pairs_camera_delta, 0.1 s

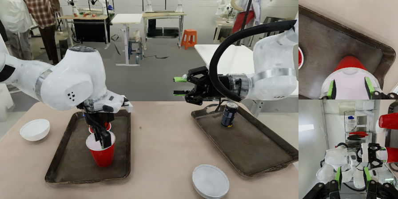R 94 -43 607, -100 0 0, 0 84 54, 47. L -169 158 643, -1 84 55, 57 45 -68, 58. Camera 576, 1 -84 -54

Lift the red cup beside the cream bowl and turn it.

R: position x=-3 y=+1 z=+1 grip=-1 | L: position x=+0 y=-3 z=-2 rotation rx=-0.1 ry=-0.1 rz=+0.1 grip=+1
